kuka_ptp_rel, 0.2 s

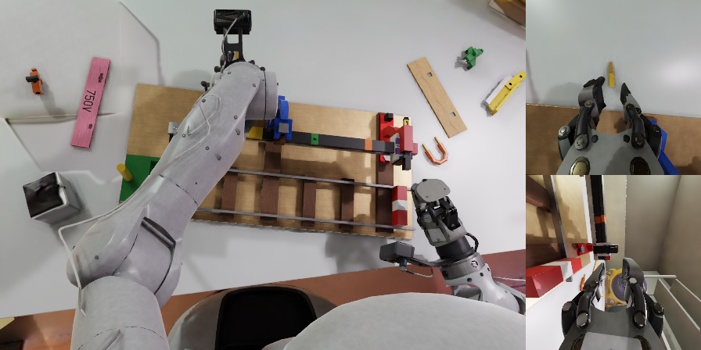R joints -111 -35 55 -105 -154 40 21, 314 -214 118, 92 38 -2, 3 -3 100, 29. L joints 45 -79 -43 -62 47 32 -40, 587 118 42, 62 -4 -79, 2 -100 7, 26. Camera 155 195 868, 23 -14 -96, -3 -99 14

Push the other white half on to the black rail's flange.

R: GRIP(29.1)
L: PTP_REL {A1 -0.51, A2 -1.55, A3 -0.43, A4 3.96, A5 -0.13, A6 -1.71, A7 1.81}
L: GRIP(24.6)
